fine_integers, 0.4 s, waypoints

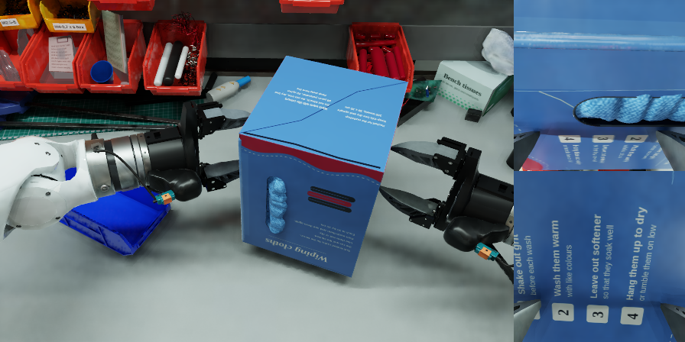R 484 -126 187, 45 89 -2, 1 2 100, 76. L 534 60 188, 39 -92 -5, -6 3 -100, 75. Camera 69 30 647, 66 4 -75, 6 -100 0
48413,-12602,18676,4750,19814,19388,7602,53395,6047,18787,-4642,20620,-19729,7521

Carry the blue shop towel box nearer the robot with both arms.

41788,-9787,17717,4488,19772,19773,7640,46298,6783,17629,-4326,20704,-20069,7628
